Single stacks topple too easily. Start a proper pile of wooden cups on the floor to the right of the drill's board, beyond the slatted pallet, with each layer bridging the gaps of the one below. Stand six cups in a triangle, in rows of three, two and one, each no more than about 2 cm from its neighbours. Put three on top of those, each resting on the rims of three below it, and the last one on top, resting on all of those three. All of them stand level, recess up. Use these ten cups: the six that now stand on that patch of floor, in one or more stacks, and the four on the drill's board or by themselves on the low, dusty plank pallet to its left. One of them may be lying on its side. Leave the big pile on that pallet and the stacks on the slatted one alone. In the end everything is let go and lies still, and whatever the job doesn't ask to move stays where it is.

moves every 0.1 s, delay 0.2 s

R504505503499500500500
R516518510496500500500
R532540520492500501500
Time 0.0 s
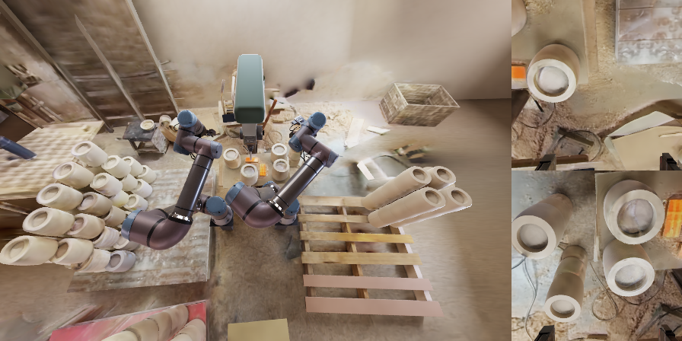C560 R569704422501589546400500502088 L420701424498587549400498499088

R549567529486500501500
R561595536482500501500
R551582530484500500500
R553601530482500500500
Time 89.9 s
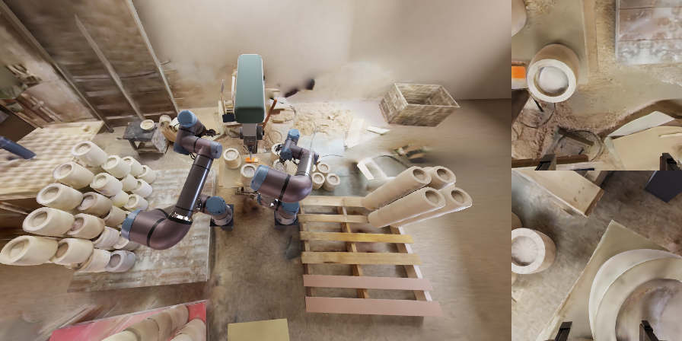C560 R559775422500600500413500450060 L420701424498587549400498499088

R502505498
R502505498
R501504498
R501504499
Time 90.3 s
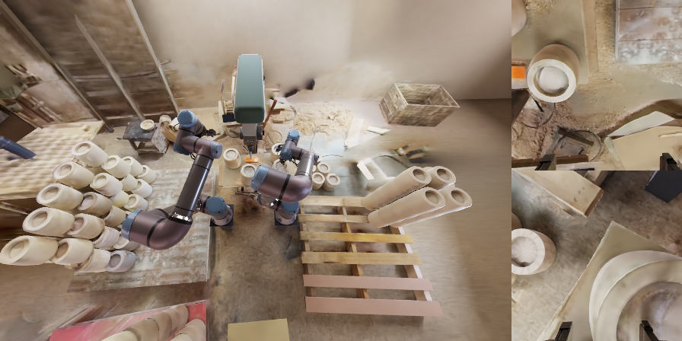C560 R560776422500600500413500450060 L420701424498587549400498499088

R501504499
R502504499
R502504498
R502504499
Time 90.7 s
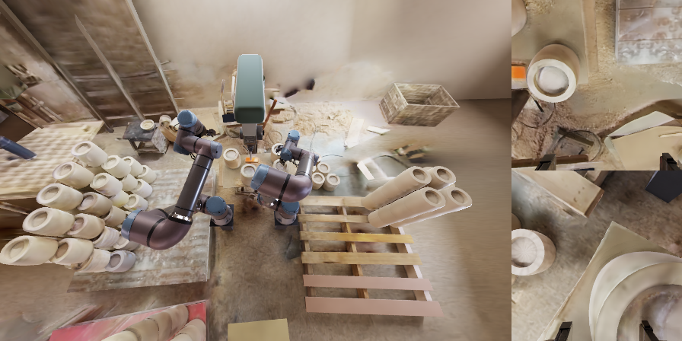C560 R560777422500600500413500450060 L420701424498587549400498499088

R501503499
R501502499
hold
hold
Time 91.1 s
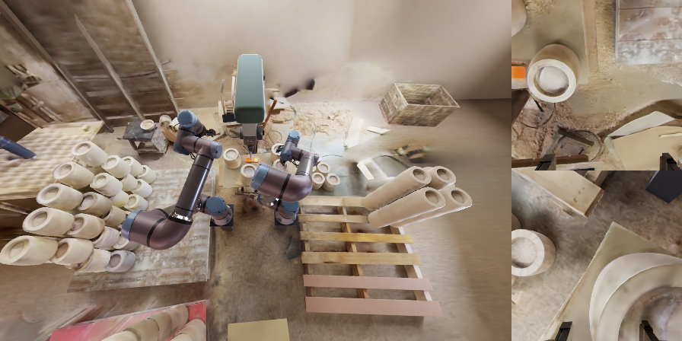C560 R560777421500600500413500450060 L420701424498587549400498499088

hold
R500500500500499500460
R500500500500500500460
R500500500500500500460
hold
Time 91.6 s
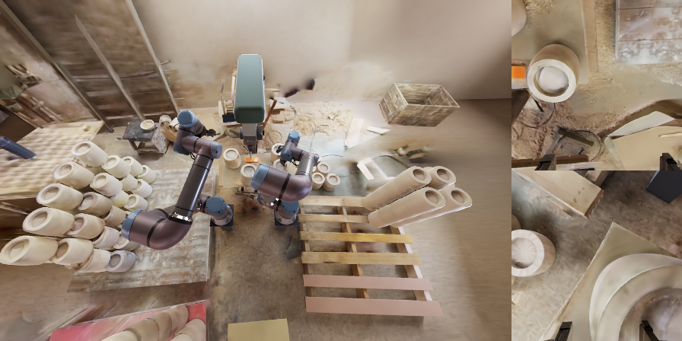C560 R560778421500600500414500450060 L420701424498587549400498499088

R500500500500500500460
R500499500500500500465
R500494500500500500471
R500488500500500500471
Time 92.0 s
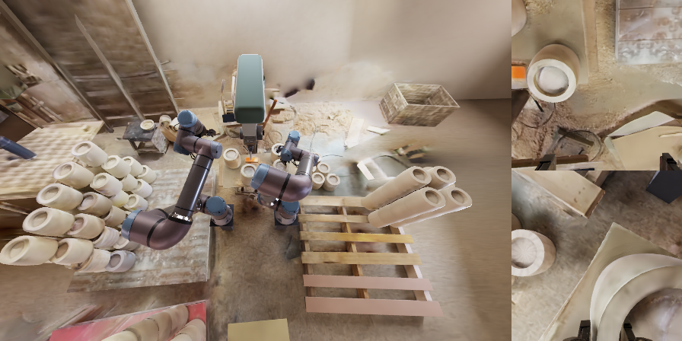C560 R560778421500600500414500450029 L420701424498587549400498499088

R500482500500500500471
R500481501
R500484501
R500489501
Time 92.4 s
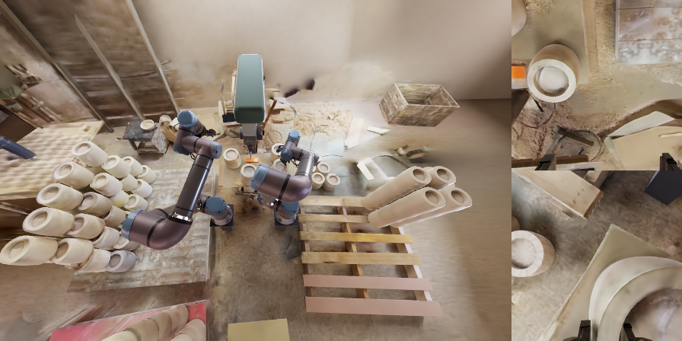C560 R560776421500600499414500450029 L420701424498587549400498499088

R500493501
R500496501
R500497502
R500498502
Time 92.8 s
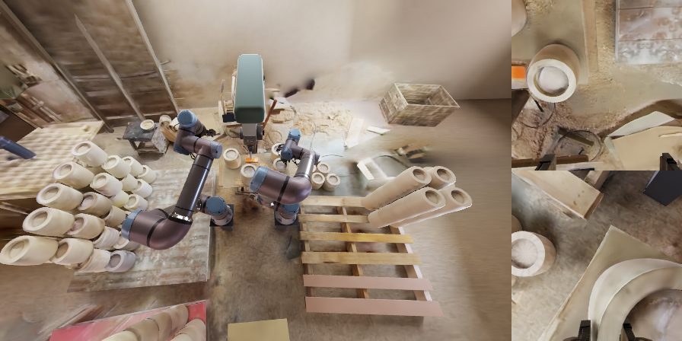C560 R560773421500600499414500450029 L420701424498587549400498499088

R500498501
hold
hold
hold
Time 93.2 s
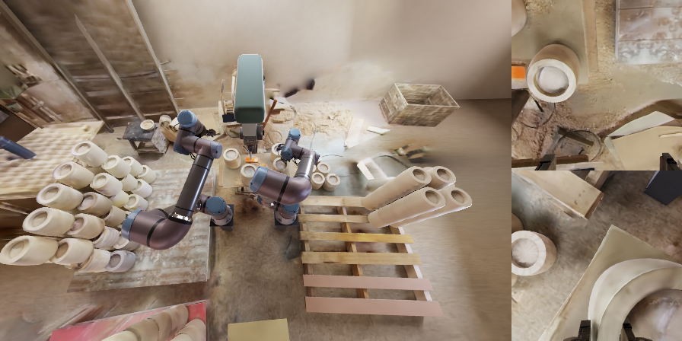C560 R560773421500600500414500450029 L420701424498587549400498499088

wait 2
R516498502500503500490
R549492504500510500490
R583487503500517500490
R592485501500519500490
R575488499500515500490
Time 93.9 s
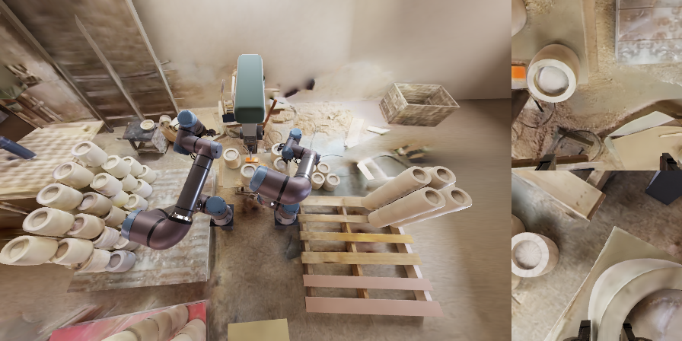C560 R564772422500600500412500452029 L420701424498587549400498499088

R550492498500510500490
R528496498500505500490
R514499499
R507500499
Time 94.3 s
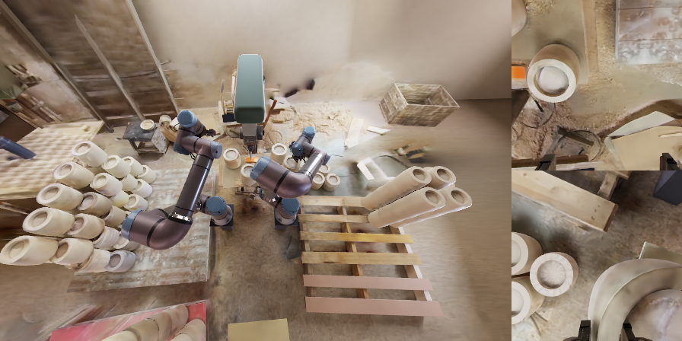C560 R582769422500600500407500464029 L420701424498587549400498499088

R503501500
hold
hold
hold
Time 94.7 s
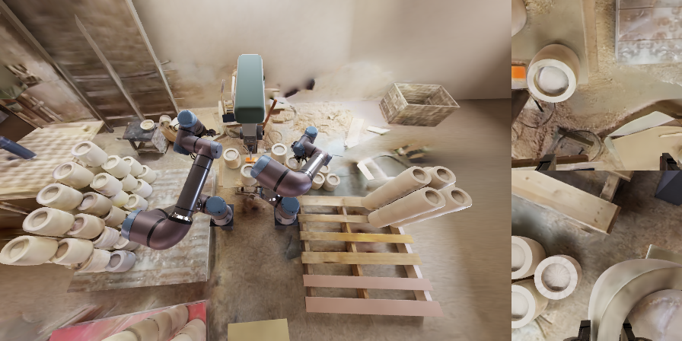C560 R585768422500600500406500465029 L420701424498587549400498499088

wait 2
R503500503
R512500512500502500490
R528501525500504500490
R547505541500507500490
R568511557500509500490
R587521570500511500490
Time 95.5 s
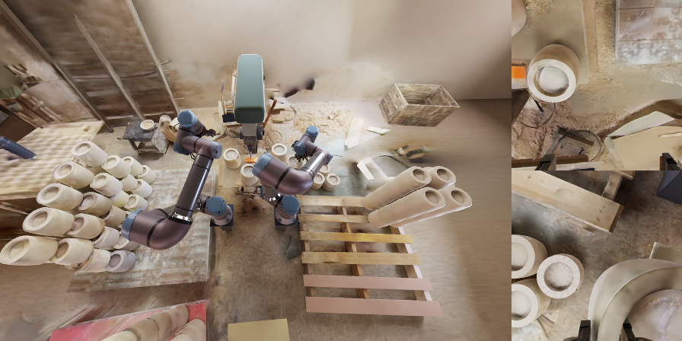C560 R588769424500600500406500466029 L420701424498587549400498499088

R603533578500513500490
R584530562500510500490
R592542564500511500490
R599555563500512501490
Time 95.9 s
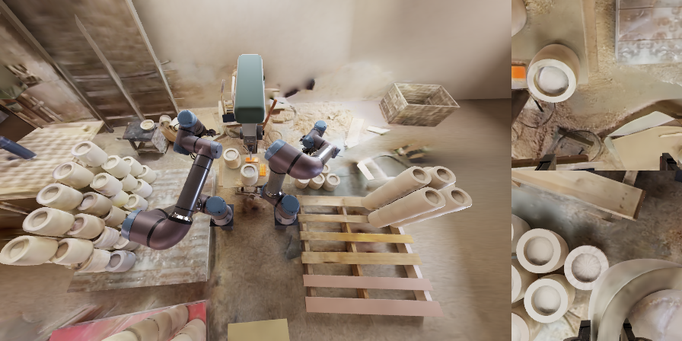C560 R606772440500600500403500474029 L420701424498587549400498499088

R580547550500509500490
R589561551500511500490
R592573549500511500490
R573560537500509500490
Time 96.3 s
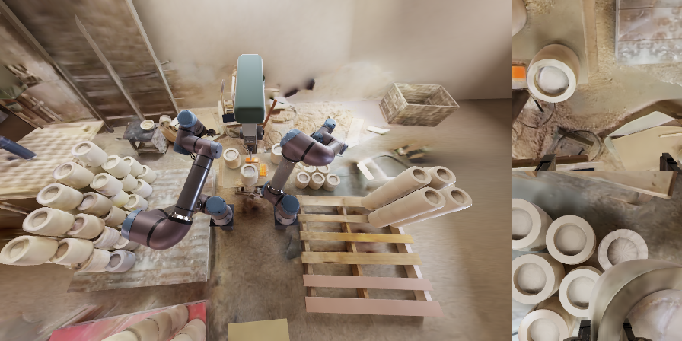C560 R628783454500600500401500483029 L420701424498587549400498499088

R577570535500510500490
R574575531500509500490
R573578527500509500490
R565574522500509500490
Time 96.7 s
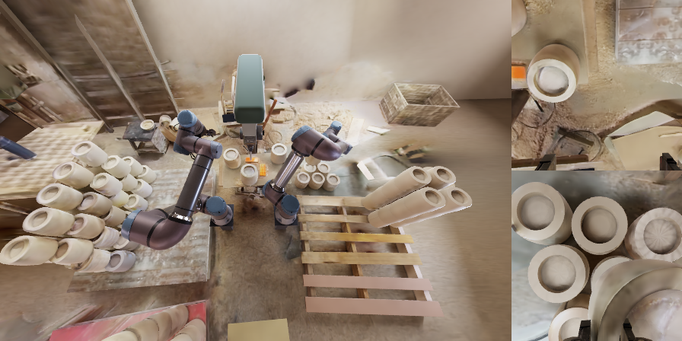C560 R647799464500600500400500491029 L420701424498587549400498499088

R550560516500507500490
R533541509500505500490
R519525505
R510513502
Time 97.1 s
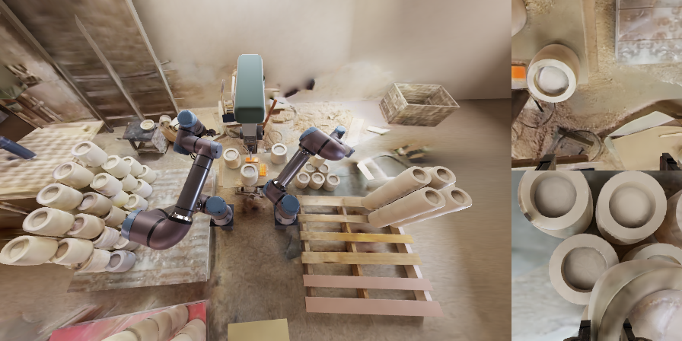C560 R663816470500600500400500498029 L420701424498587549400498499088

R505506501
R502503500
hold
hold
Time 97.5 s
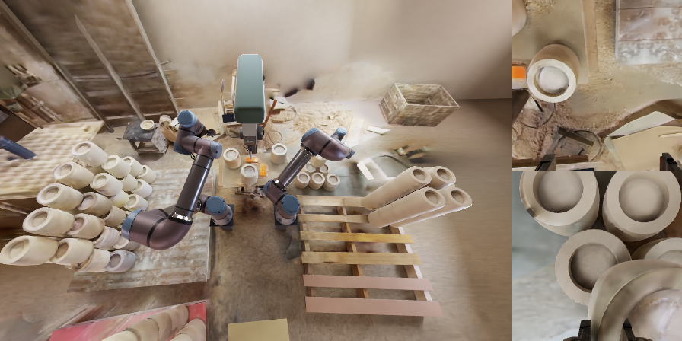C560 R666820471500600500400500499029 L420701424498587549400498499088

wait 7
R500498500
hold
hold
hold
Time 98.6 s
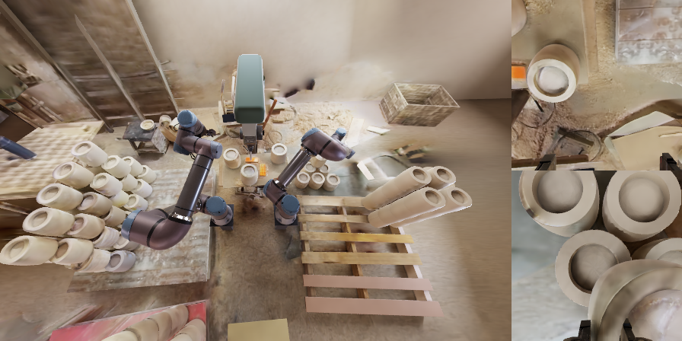C560 R666821471500600500400500500029 L420701424498587549400498499088

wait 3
R500501500
R500502500
R500503500
R500504500
R500505500
R500506499
R500507499
R500507499
R500507499
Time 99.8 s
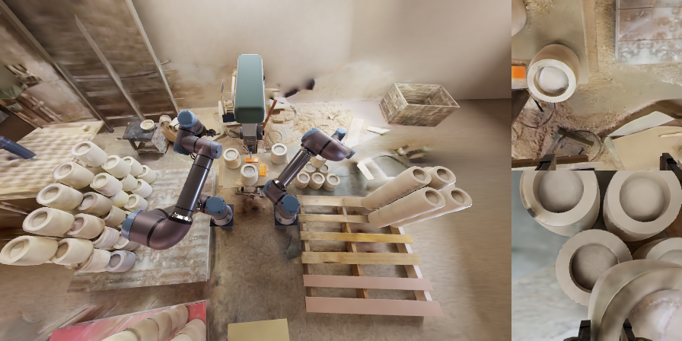C560 R666821471500600500400500500029 L420701424498587549400498499088

R500507499
R500506499
R500505499
R500504499
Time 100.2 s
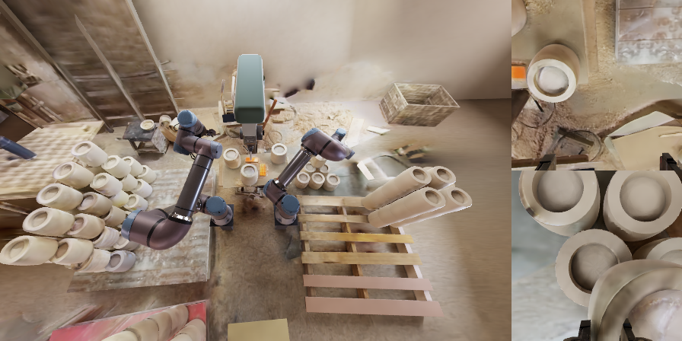C560 R666822471500600500400500500029 L420701424498587549400498499088

R500503499
R500503499
R500502499
R499502499
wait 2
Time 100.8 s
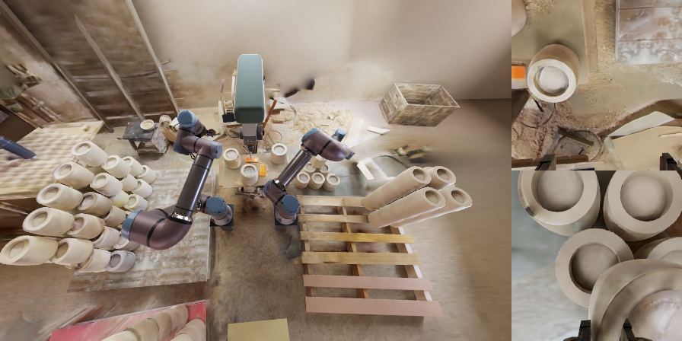C560 R667823471500600500400500500029 L420701424498587549400498499088

hold
hold
R500500500500500501532
R500500500500500501532
R500499500500500501532
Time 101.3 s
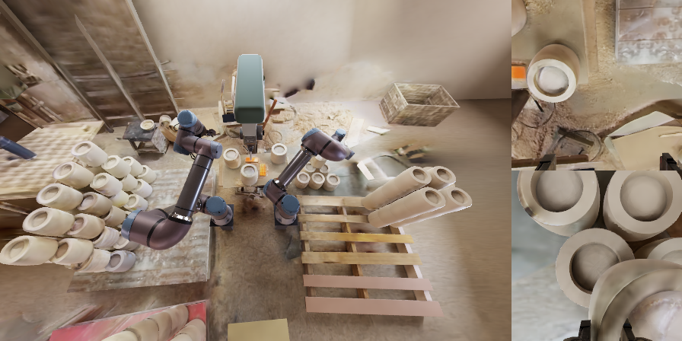C560 R666823471500600500400500500028 L420701424498587549400498499088

R501499501500500500532
R501492501500500500530
R501487501500500500513
R501481501
